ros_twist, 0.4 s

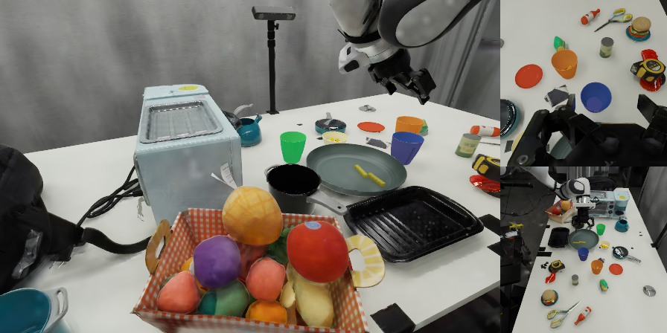R 634 -170 201, -21 -68 -71, -95 30 0, 87. Camera 398 512 386, 68 -52 -52, -62 -78 -4

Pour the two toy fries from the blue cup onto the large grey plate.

finished: true
